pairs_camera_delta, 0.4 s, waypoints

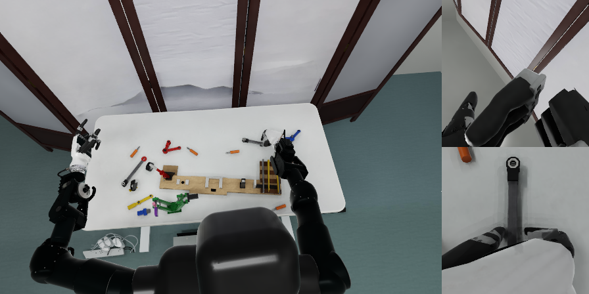R 199 -23 1293, -53 30 79, 19 -87 46, 23, tips -18 139 186, -14 179 189, -25 143 149, -46 148 144, -68 151 138. L -476 -81 977, 42 -89 -17, -67 -43 60, 97, tips 41 91 187, 35 212 182, 49 130 149, 69 135 140, 89 138 130. Camera 1143, 0 -47 -88

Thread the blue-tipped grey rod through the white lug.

R: position x=-2 y=+6 z=+6 rotation rx=-0.1 ry=+0.1 rz=-0.4 grip=-3 thumb thumb_x=+0 thumb_y=-1 thumb_z=+0 index index_x=+0 index_y=+1 index_z=+0 | L: position x=+0 y=+0 z=+0
